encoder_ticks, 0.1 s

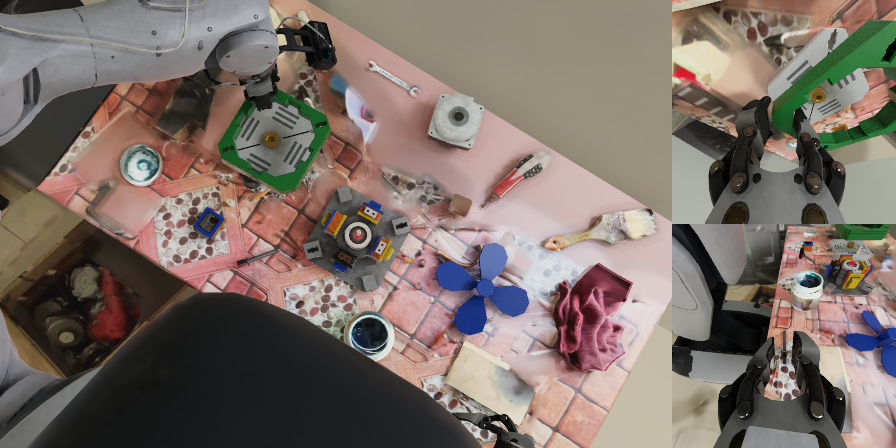R joints -18 -26 -49 -83 -72 -14 -58, 170 -216 82, -9 93 -35, 100 9 0, 24. L joints 17 -47 4 -72 16 -10 -61, 438 303 78, 0 0 -100, -66 -75 0, 28. Camera 198 8 1078, 13 8 -99, 54 -84 0
1839,1747,1489,1108,1225,1886,1384,24,2245,1517,2098,1233,2228,1935,1355,28

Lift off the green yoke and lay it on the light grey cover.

1839,1747,1489,1108,1225,1886,1384,24,2250,1512,2101,1252,2231,1922,1363,0
